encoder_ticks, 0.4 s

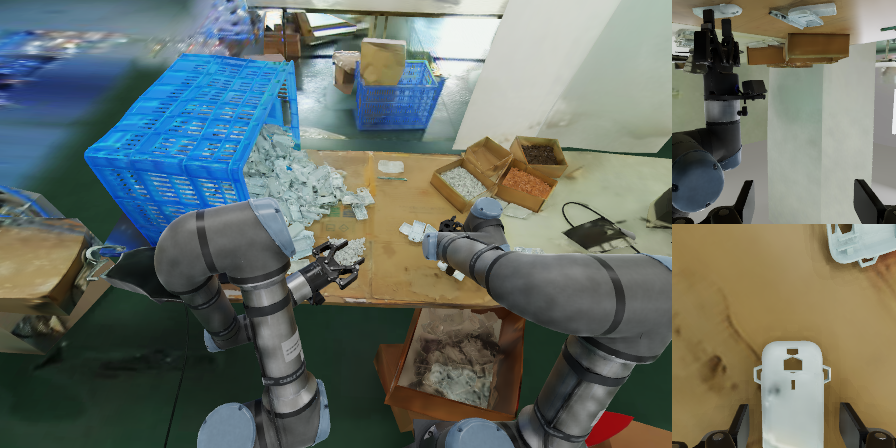R joints -87 -113 -112 -45 90 -51, 549 -355 18, 0 0 -100, 80 -60 0, 64. L joints -70 -126 -144 91 20 180, 451 4 224, 64 -77 0, 77 64 0, 71. Camera -61 47 982, 63 1 -78, 5 -100 2
1060,762,770,1539,3068,1472,64,1253,610,409,3080,2275,4092,71

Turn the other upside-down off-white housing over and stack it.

1058,761,770,1540,3073,1470,7,1253,610,409,3080,2275,4092,70
